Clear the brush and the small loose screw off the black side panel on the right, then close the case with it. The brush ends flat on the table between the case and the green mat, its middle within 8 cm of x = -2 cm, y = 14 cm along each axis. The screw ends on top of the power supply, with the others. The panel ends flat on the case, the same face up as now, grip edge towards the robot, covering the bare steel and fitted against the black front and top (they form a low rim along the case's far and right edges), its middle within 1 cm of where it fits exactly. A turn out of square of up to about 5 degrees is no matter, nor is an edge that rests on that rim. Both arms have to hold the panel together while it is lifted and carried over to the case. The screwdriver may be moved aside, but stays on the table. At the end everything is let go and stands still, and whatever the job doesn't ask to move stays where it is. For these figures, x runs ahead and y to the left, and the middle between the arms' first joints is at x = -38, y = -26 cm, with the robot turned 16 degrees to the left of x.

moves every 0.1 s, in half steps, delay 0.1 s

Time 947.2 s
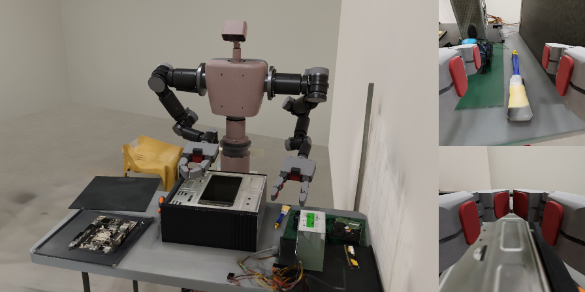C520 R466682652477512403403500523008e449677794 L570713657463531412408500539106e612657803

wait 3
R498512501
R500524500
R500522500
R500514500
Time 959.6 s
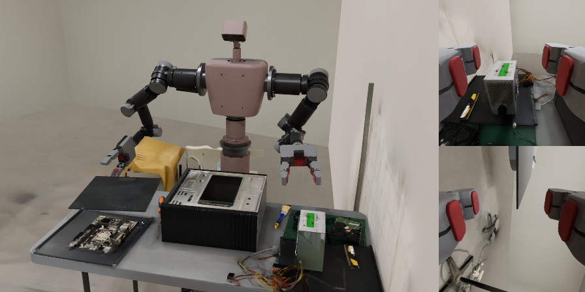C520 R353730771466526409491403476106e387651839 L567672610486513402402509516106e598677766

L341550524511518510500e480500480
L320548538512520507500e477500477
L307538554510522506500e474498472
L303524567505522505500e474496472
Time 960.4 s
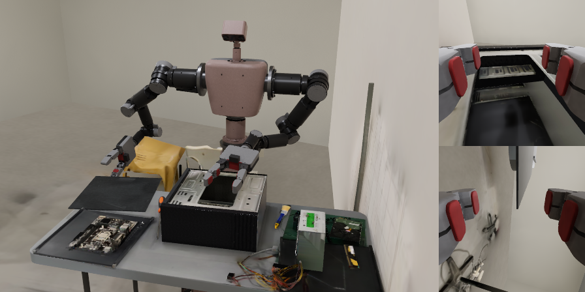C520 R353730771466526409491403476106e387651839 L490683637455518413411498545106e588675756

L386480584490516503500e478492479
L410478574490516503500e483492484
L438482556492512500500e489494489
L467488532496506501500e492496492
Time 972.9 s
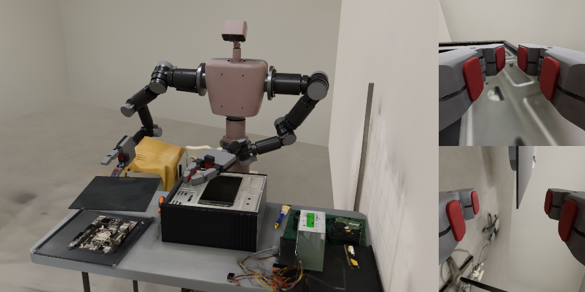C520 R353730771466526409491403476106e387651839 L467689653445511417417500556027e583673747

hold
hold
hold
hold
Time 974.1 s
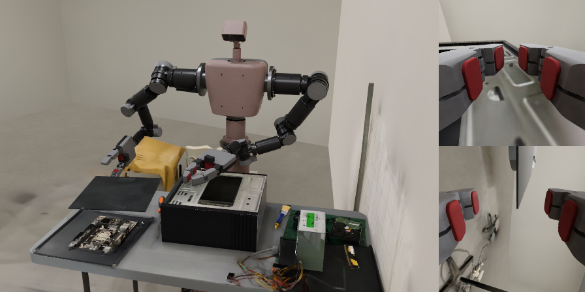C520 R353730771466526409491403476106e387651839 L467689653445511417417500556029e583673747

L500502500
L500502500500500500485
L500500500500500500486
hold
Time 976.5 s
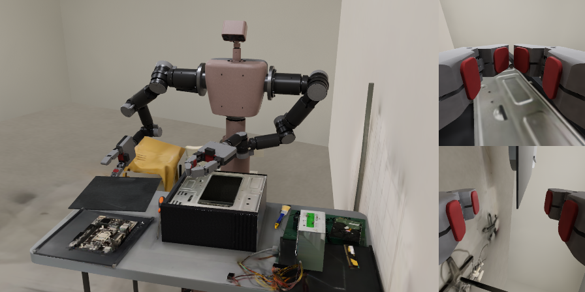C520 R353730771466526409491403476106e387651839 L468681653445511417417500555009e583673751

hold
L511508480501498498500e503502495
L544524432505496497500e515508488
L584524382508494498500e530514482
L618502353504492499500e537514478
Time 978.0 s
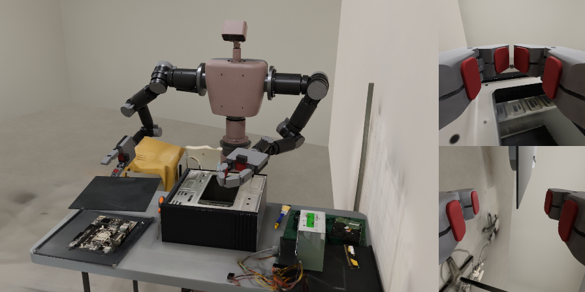C520 R353730771466526409491403476106e387651839 L501674613451509413413499549008e593677745

L549522466e521504494
L573528454500498500500e529506492
L595530446502496501500e537506492
L617528442502496499500e543506491
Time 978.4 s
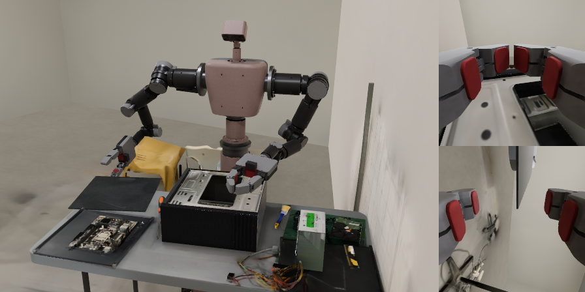C520 R353730771466526409491403476106e387651839 L513679606452510413413498548009e598678744

L633522442499496498500e545504490
L642516443499494498500e545502490
L646506451500494500500e545500490
L647498461501496502500e539496490
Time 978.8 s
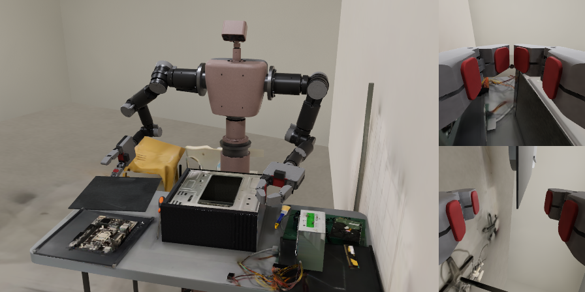C520 R353730771466526409491403476106e387651839 L545682593455510411411500545008e610679742

L647492469500496500500e527492493
L641486479e512490493
L625480487500498500500e504490493
L598470496e495490491
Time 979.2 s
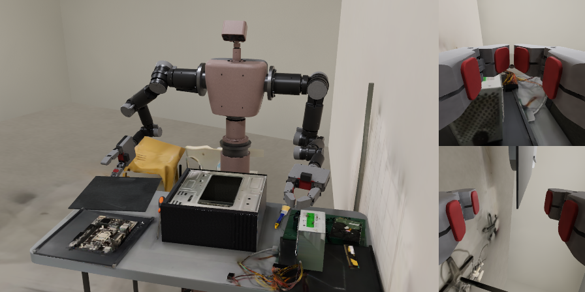C520 R353730771466526409491403476106e387651839 L570684587459513410409501541008e618679741

L559466503e499490490
L527476501e502492491
L508494498
hold
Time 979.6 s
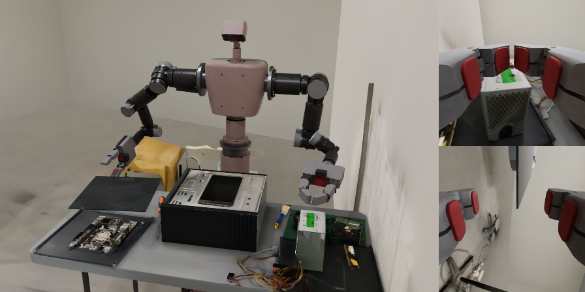C520 R353730771466526409491403476106e387651839 L578679588458510410409500542008e618678740

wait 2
L501512498
L503522495
L502526493
L501520496
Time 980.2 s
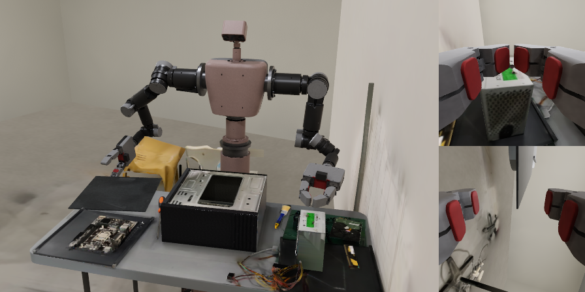C520 R353730771466526409491403476106e387651839 L578682587458510410409500542008e619678740

L500518500
L500518500
L500510500502500499517
L500500500502500499517
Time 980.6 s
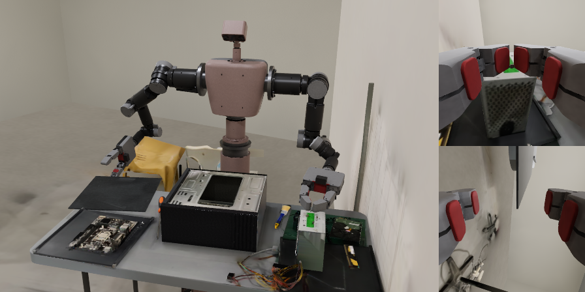C520 R353730771466526409491403476106e387651839 L578687587458511410410500543021e621678740

L500496500
L500496500
L500486500500500500509
L500476500500500500509
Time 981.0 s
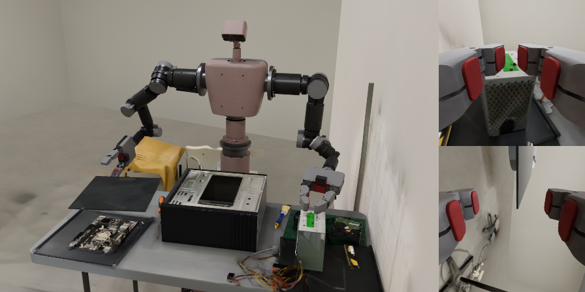C520 R353730771466526409491403476106e387651839 L578685587458511410410501543032e620678740

L500470500
L500476500
L502476499498498501540
L502472499500498500540
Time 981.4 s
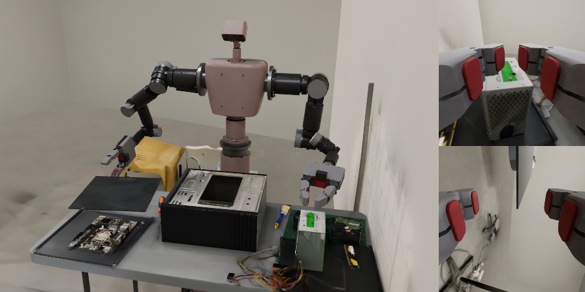C520 R353730771466526409491403476106e387651839 L578679587458511410409501542060e618678739

L499472498500500500540e500498492
L499470498498500501539e506498492
L498474501500500500518
L500474500
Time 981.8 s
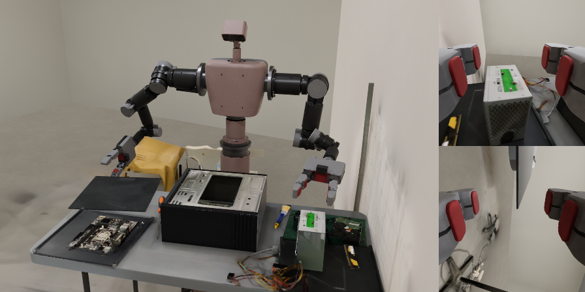C520 R353730771466526409491403476106e387651839 L578674587458511410409501542105e617678738

L502484499
L500496500
hold
hold
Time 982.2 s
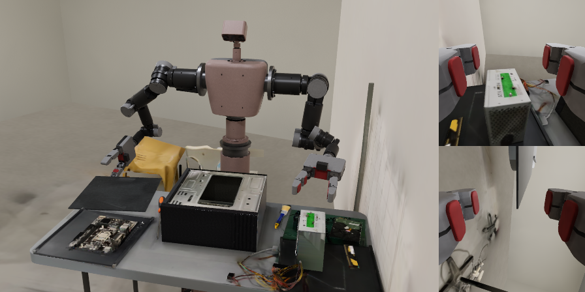C520 R353730771466526409491403476106e386650838 L578671587458511410409501542106e616678737

R497500488500498500468
R493500475500494500468
R492498471500494500500
R491498473500494500500
R494500479
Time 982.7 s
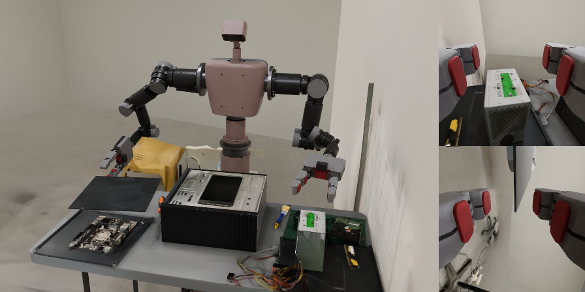C520 R351730765470526408492403476077e384649836 L578671587458511410409501542106e616678737

R494500477501496502500
R493500475500494500500
R493498473500494500500
R493498473500494500500
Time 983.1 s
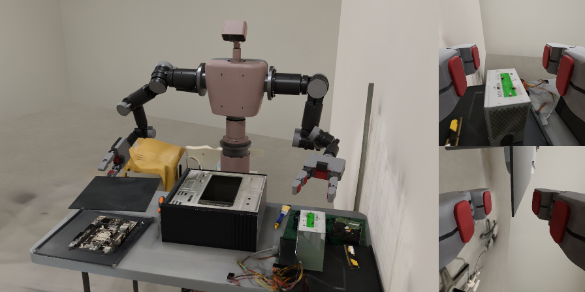C520 R350730760473526407493403475070e382649834 L578671587458511410409501542106e616678737

R492498477498494501506
R492500477499494502482
R494500477500496500478
R494498479500496500500
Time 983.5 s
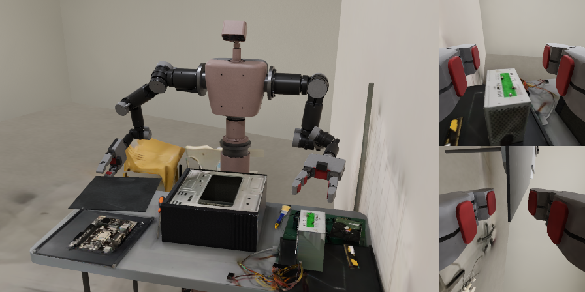C520 R349730756477525406494403475056e380649832 L578671587458511410409501542106e616678737

R495500481
R495500483500496500506
R496498485500494500505
R497500488
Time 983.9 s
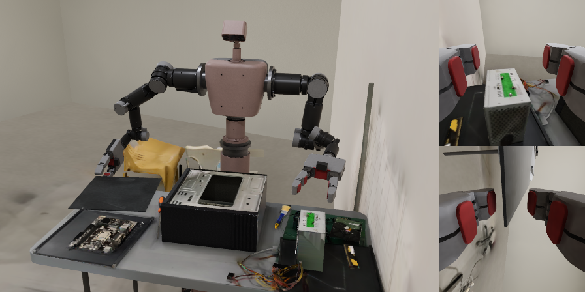C520 R348730752480525405495403475056e379649831 L578671587458511410409501542106e616678737

R497500488
R497500488500498500500
R497498488
R497498490
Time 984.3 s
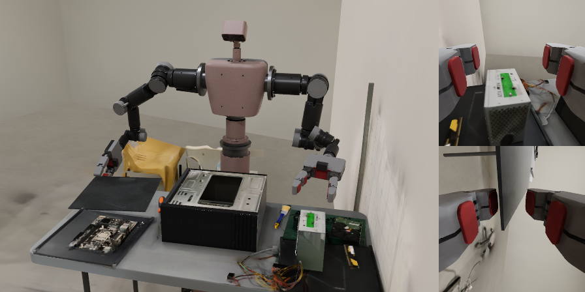C520 R347730749482525405495403475050e378649830 L578671587458511410409501542106e616678737

R497500490500498500506
R498500492500496500505
R498500492
R498500494
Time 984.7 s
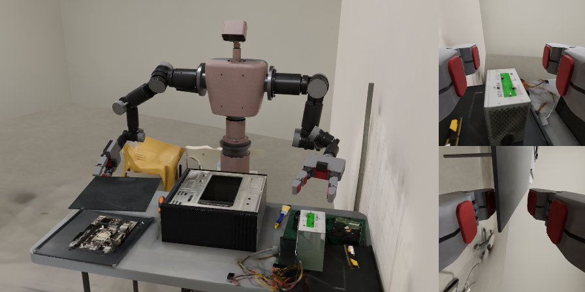C520 R346730747483526405496403475056e378649829 L578671587458511410409501542106e616678737

R498500494
R498500494
R498500494500498500500
R499500496500498500505
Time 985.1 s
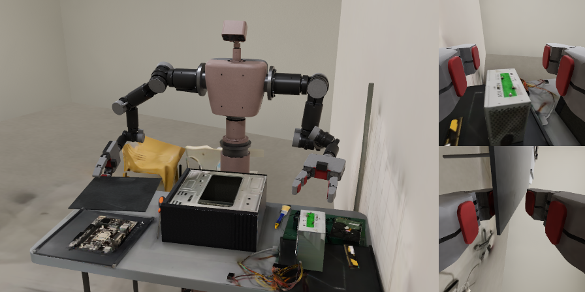C520 R346730746484525405496403475051e378649828 L578671587458511410409501542106e616678737

R499500496
R498500494
R499500496500498500500
R499500496
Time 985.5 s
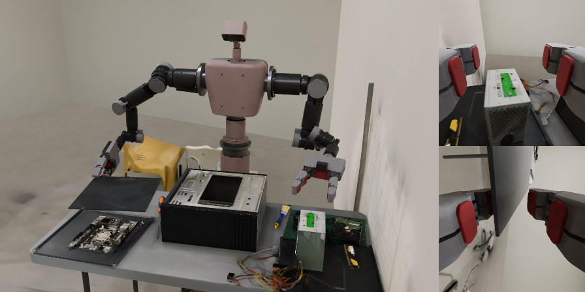C520 R346730745484526405496403475055e377649828 L578671587458511410409501542106e616678737

R498500494
R498498494
R499498496
R499500496500498500505
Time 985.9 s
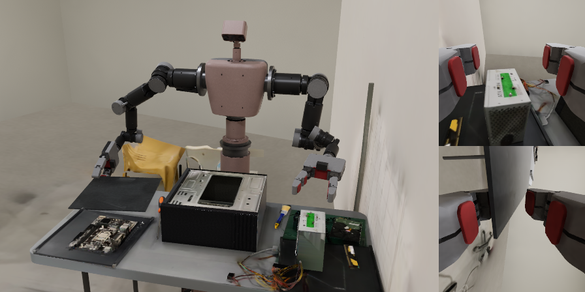C520 R346730744485526404496403475050e377649828 L578671587458511410409501542106e616678737

R499500498500498500460
R500500500500500500460
hold
R500500500501498502508
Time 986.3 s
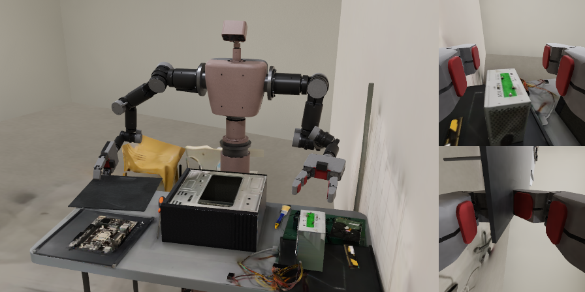C520 R346730744486526404496403474007e377649827 L578671587458511410409501542106e616678737

hold
hold
R500500500501500502507
R500500500500500500505
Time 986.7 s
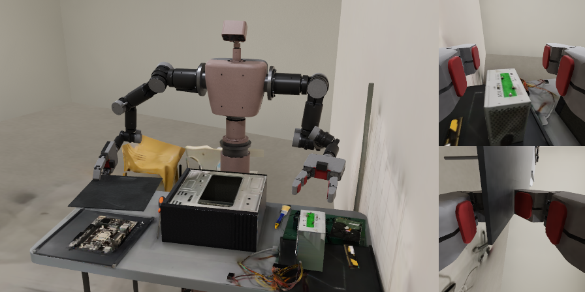C520 R346731744486526404496403474008e377649827 L578671587458511410409501542106e616678737

R500500500500500500505
hold
hold
hold
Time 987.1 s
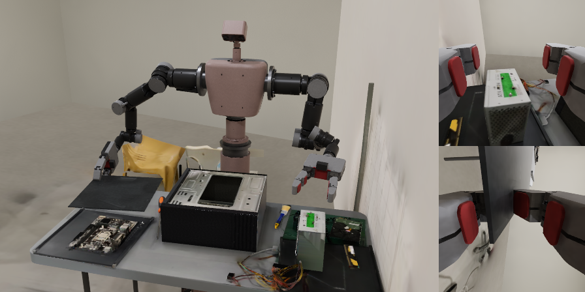C520 R346731744486526404496403474008e377649828 L578671587458511410409501542106e616678737

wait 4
R507500511
R513498519500504500500
R516500523
R518500522500504500500
R518498522
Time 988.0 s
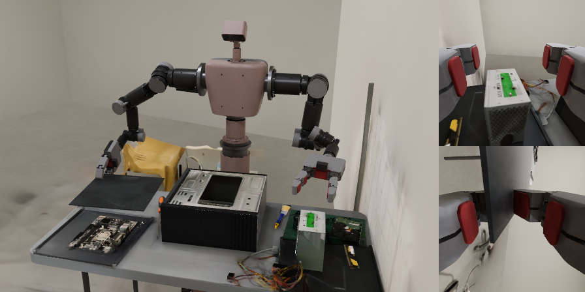C520 R349730748483526405497403475008e377648829 L578671587458511410409501542106e616678737

R518498522499504498500
R516500521501506498500
R516500521
R516500521500502500500
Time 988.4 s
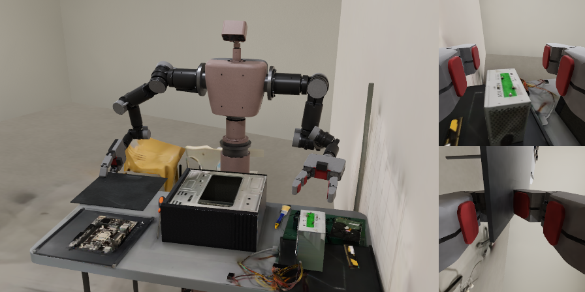C520 R352730752481526405495403475007e378647831 L578671587458511410409501542106e616678737

R516500523500504500500
R518500522
R518500522500504500500
R518500522
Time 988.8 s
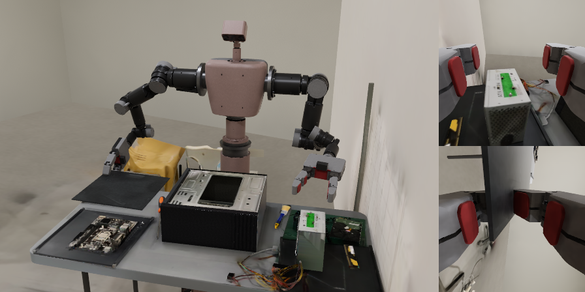C520 R356729757478526406495403475008e379647833 L578671587458511410409501542106e616678737

R518502522499504498500
R518502522499506498500
R516500521
R517500518502504499500
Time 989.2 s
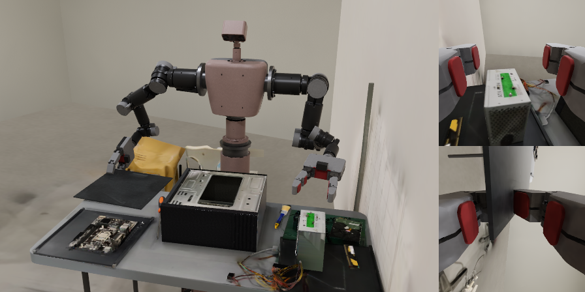C520 R359729761476526406494403475007e382648836 L578671587458511410409501542106e616678737

R518502520
R518502522499504498500
R520500522
R520500520500504500500
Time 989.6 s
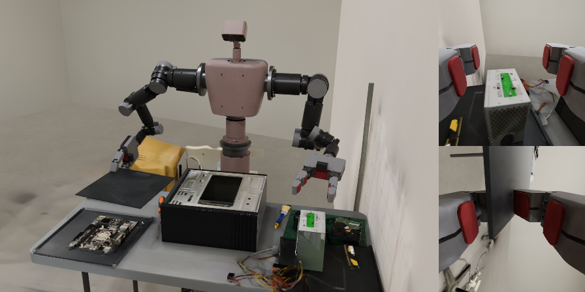C520 R363729766473526407493403475007e384648838 L578671587458511410409501542106e616678737

R520502520
R520502522502504499500
R518500520
R519500518499504498500
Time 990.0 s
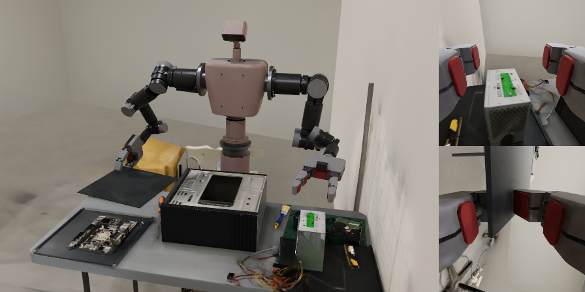C520 R367729770470527408492404474008e387649840 L578671587458511410409501542106e616678737

R520500520
R520500520500504500500
R520502520
R522502519500504500500
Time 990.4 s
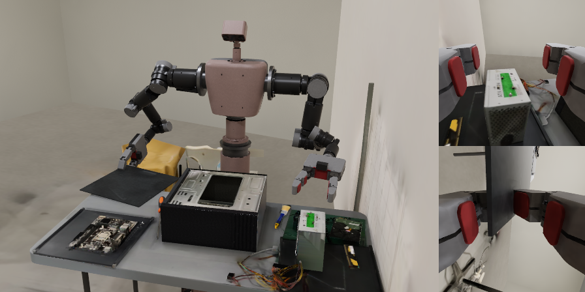C520 R371729774468527409492404475008e390650842 L578671587458511410409501542106e616678737

R522500519
R520500520499504498500
R517502518
R519502516500502500500
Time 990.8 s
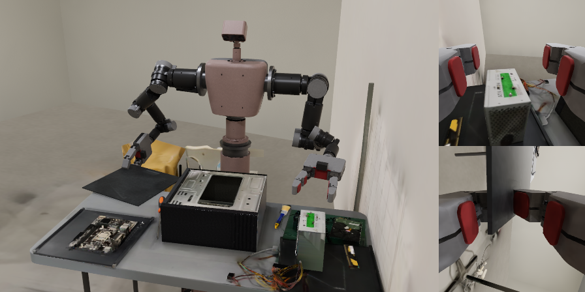C520 R375729778466527410490404475007e395652845 L578671587458511410409501542106e616678737

R521500517500504500500
R522500519
R523500517502504499500
R523500517
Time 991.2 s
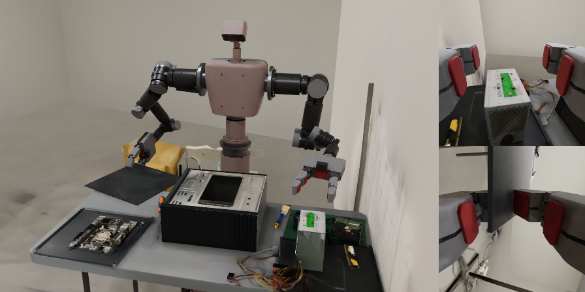C520 R380729782464527411490404475008e399653847 L578671587458511410409501542106e616678737

R521500517499504498500
R522502519
R521502517500504500500
R521500515
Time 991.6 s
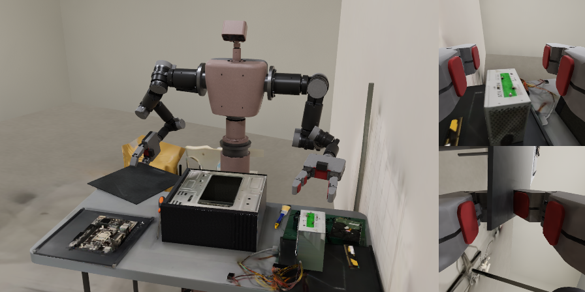C520 R385729786461527412489404475008e405654849 L578671587458511410409501542106e616678737

R520500513500502500500
R518500512500504500500
R518500512
R516502512
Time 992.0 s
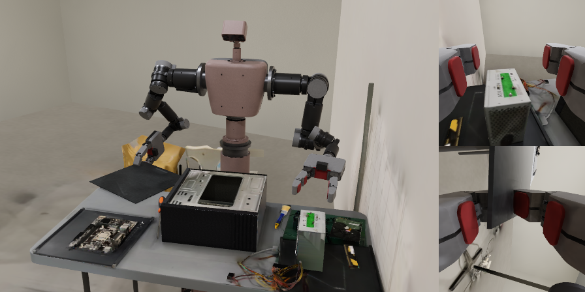C520 R389729788459527413489404475008e409654850 L578671587458511410409501542106e616678737

R513502509499502498500
R512500507
R512500507
R510500508500502500500
